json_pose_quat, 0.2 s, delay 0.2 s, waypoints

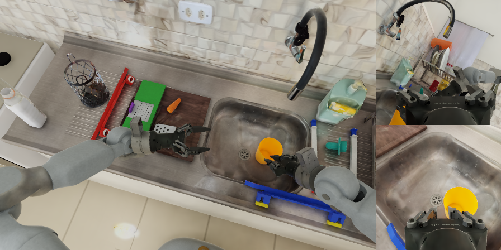R 504 -111 153, 41 38 -83, 69 -73 1, 24. L 462 111 306, 25 -95 17, -86 -14 50, 97. Camera 173 102 1025, 40 11 -91, 27 -96 0
{"right": {"position": [0.504, -0.111, 0.153], "rotation": [0.104, -0.888, -0.355, -0.274], "gripper": 0.024}, "left": {"position": [0.462, 0.111, 0.306], "rotation": [0.610, 0.595, -0.245, 0.463], "gripper": 0.097}}

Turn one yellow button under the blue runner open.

{"right": {"position": [0.472, -0.139, 0.170], "rotation": [0.156, -0.838, -0.473, -0.223]}, "left": {"position": [0.462, 0.111, 0.307], "rotation": [0.609, 0.592, -0.247, 0.466], "gripper": 0.098}}
